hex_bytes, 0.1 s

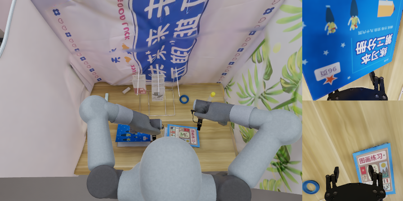R 306 1091 309, 20 98 -6, -31 0 -95, 71. L 13 1187 256, 2 100 0, -3 0 100, 70. Camera 1211, -1 92 39, 100 1 0

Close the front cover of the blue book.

8008008008008008000007EA7F276B800800800000
